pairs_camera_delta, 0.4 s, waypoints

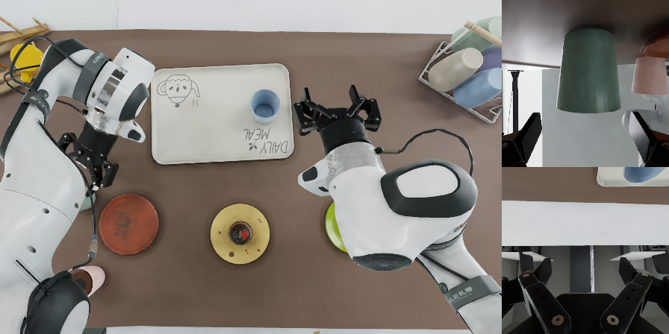R 150 -150 626, -6 -80 60, -100 6 -3, 87. L -422 44 767, -54 81 22, 82 56 -6, 88. Camera 862, 1 -12 -99

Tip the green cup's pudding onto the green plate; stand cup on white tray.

R: position x=+49 y=-4 z=-61 rotation rx=-5.9 ry=+0.4 rz=-1.6 grip=+1 | L: position x=-2 y=-4 z=-9 rotation rx=-0.6 ry=-0.1 rz=+0.9 grip=+1
